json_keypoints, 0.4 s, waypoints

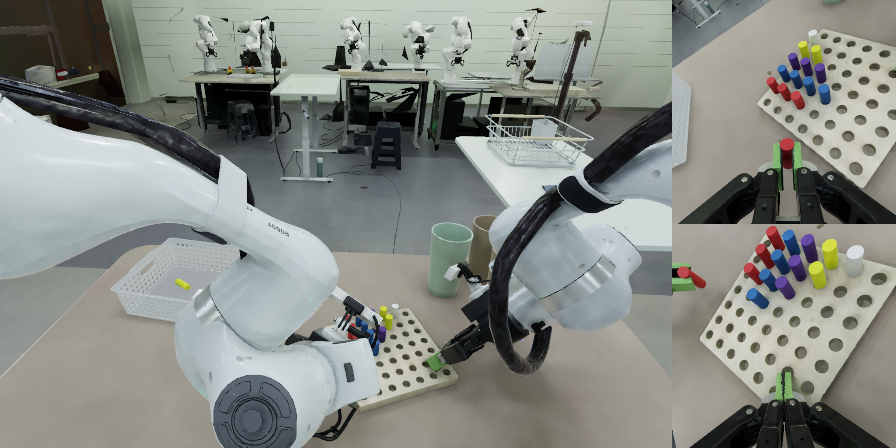R 399 -169 31, 4 65 -76, 79 -49 -38, 0. L 367 12 67, 77 -14 -62, -40 -86 -30, 12. Camera -87 -11 565, 88 4 -48, 5 -100 1
{"right": {"points": [394.6, -247.1, 121.9, 391.4, -164.0, 34.9, 407.4, -173.9, 27.2]}, "left": {"points": [274.7, 29.1, 141.3, 360.7, -2.0, 62.0, 373.6, 25.6, 71.6]}}

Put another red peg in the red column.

{"right": {"points": [394.5, -247.2, 121.9, 391.3, -164.0, 34.9, 407.4, -173.9, 27.2]}, "left": {"points": [296.5, -6.5, 106.2, 400.1, -43.9, 57.3, 405.5, -24.7, 58.2]}}
